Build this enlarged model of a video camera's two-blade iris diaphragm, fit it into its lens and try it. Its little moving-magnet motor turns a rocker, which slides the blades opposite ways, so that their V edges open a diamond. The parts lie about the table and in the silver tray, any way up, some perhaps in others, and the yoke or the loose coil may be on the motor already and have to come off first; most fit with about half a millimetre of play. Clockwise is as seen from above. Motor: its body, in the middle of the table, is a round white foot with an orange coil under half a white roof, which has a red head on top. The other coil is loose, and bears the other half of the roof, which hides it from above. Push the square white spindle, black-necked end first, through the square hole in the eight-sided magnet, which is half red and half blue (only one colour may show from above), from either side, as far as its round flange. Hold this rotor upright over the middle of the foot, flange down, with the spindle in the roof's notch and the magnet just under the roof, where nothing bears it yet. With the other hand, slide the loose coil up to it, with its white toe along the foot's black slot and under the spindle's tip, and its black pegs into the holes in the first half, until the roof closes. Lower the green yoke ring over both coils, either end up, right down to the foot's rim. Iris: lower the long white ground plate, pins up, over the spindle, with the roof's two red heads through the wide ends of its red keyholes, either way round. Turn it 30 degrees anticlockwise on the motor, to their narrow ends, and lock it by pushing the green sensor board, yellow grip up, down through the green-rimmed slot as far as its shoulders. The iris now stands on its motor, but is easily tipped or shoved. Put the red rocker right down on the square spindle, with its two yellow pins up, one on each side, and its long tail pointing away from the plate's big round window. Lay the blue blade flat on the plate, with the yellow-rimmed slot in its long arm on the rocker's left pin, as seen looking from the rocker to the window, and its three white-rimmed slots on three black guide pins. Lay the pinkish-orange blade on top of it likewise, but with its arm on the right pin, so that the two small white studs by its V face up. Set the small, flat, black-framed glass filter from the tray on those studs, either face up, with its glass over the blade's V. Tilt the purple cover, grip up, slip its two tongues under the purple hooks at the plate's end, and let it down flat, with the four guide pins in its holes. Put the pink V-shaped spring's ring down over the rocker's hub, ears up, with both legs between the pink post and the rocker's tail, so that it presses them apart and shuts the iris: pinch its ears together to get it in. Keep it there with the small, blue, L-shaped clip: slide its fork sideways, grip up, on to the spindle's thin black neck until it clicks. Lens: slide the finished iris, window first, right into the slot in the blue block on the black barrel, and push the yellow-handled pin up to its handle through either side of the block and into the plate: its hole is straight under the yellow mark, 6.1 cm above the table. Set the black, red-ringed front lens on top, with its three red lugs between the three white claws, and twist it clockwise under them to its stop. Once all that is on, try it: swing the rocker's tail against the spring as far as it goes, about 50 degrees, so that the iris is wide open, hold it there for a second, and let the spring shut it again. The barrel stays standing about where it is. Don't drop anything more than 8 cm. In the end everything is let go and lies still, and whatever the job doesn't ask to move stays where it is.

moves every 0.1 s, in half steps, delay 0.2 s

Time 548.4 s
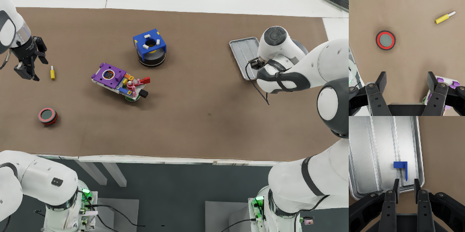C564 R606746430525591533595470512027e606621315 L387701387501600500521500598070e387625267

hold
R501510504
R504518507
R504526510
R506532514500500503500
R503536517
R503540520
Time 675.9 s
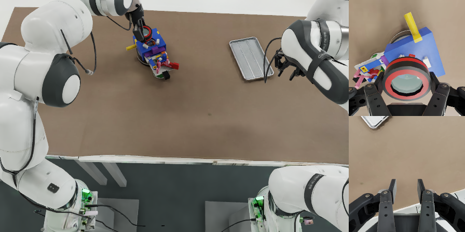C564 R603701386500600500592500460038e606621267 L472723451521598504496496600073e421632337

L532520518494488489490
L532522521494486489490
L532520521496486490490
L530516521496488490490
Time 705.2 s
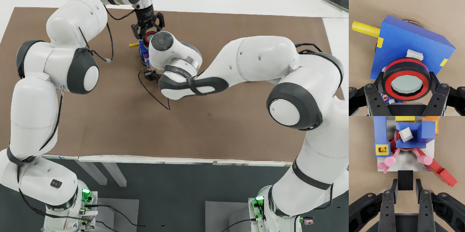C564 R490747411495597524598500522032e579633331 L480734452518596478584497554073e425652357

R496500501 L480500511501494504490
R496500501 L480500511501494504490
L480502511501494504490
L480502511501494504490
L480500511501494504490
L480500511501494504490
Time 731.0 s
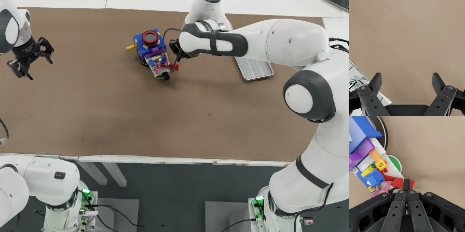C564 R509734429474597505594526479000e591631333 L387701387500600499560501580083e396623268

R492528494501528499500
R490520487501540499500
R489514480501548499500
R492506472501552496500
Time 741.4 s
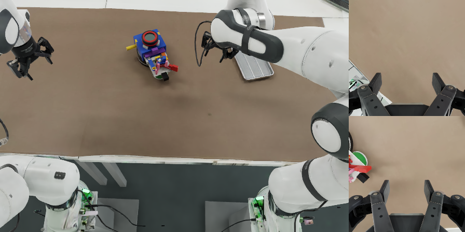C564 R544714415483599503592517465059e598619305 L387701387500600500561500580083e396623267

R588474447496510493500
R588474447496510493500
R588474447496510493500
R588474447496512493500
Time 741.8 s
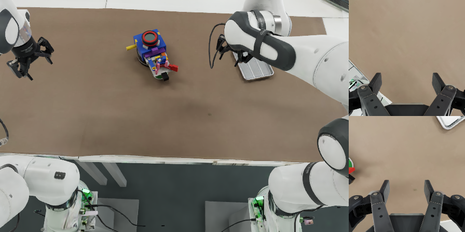C564 R557711409487599503590513458059e599618295 L387701387500600500561500580083e396623267

R586474448496510493500
R588472447497510492500
R589472448497510492500
R591472449497510492500
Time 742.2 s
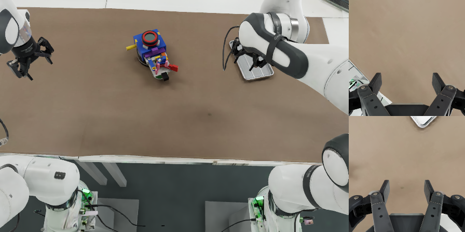C564 R570709402490599502587510452059e600618286 L387701387500600500561500580083e396623267

R593472449497510489500
R596472449499510487500
R592474454497510486500
R567478465497506489500
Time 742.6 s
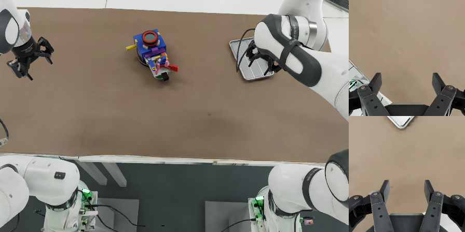C564 R582706396491600501584508446059e600619277 L387701387500600500561500580083e396623267

R558480468497504489500
R554482472499502490500
R554482475497502489500
R551482475499502490500
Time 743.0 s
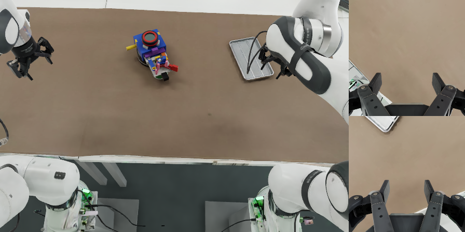C564 R591704391494600501581506442059e599620272 L387701387500600500561500580083e396623267

R540484480499500490500
R535484482499500490500
R534484483497500492500
R534484483497500492500
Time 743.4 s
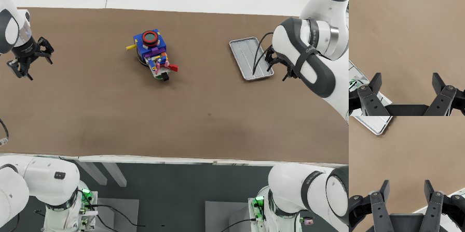C564 R596703389495600501580505440059e599620269 L387701387500600500561500580083e396623267

R537484483497500492500
R537484483497500492500
R534482483499500490500
R528484486499500490500
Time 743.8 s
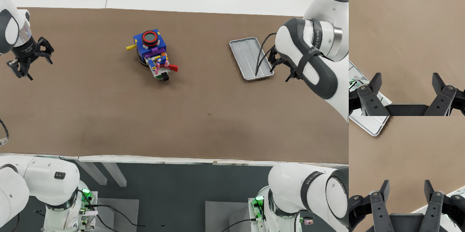C564 R599703388495600501579504439059e599621268 L387701387500600500561500580083e396623267

R523484486497498492500
R520486489497498492500
R518486490497498492500
R518486490497498492500
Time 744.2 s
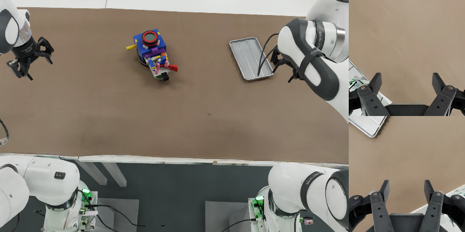C564 R600702387496600501578504438059e599621267 L387701387500600500561500580083e396623267

R518486490499498493500
R514486494
R508488497
R503492500
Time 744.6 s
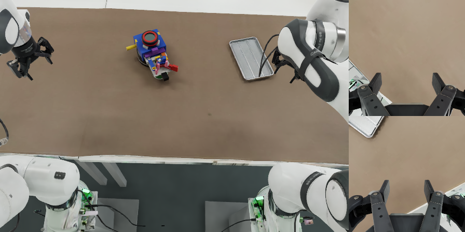C564 R602702386498600500579502438059e599621267 L387701387500600500561500580083e396623267

R497496503
R496498504
R496500504
R496500504
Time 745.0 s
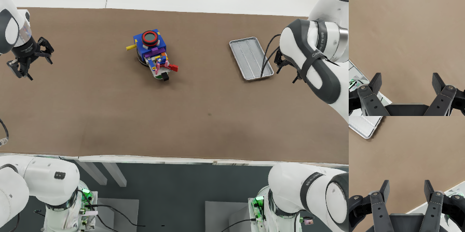C564 R603701386499600501579501439059e599621266 L387701387500600500561500580083e396623267

R496500504
R497502503
hold
R500502503
R500502503
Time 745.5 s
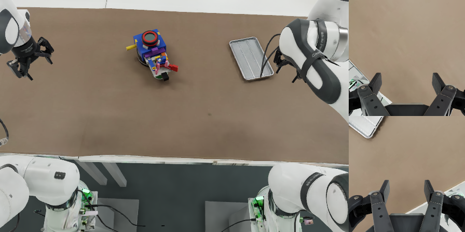C564 R603700386499600501579501439059e599621266 L387701387500600500561500580083e396623267

R500502503
R500502503
R500502503
R500502503
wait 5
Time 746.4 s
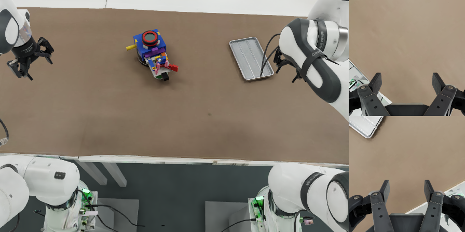C564 R603701386499600500579501439059e599621266 L387701387500600500561500580083e396623267

hold
hold
hold
hold
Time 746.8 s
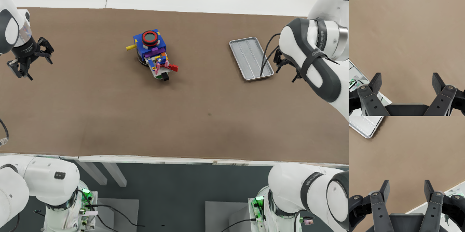C564 R603701386499600500579501439059e599621266 L387701387500600500561500580083e396623267

done
